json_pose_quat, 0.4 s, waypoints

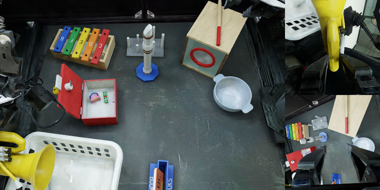R 148 -211 331, 43 24 -87, -19 -92 -35, 45. L -111 359 223, -70 27 -66, -67 7 74, 21. Camera -296 21 770, 45 -1 -89, -2 -100 -1
{"right": {"position": [0.148, -0.211, 0.331], "rotation": [0.155, -0.958, 0.131, -0.203], "gripper": 0.045}, "left": {"position": [-0.111, 0.359, 0.223], "rotation": [0.206, 0.579, -0.703, -0.359], "gripper": 0.021}}

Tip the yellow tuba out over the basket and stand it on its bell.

{"right": {"rotation": [0.155, -0.958, 0.130, -0.203]}, "left": {"position": [-0.112, 0.345, 0.231], "rotation": [0.133, 0.600, -0.672, -0.413], "gripper": 0.000}}
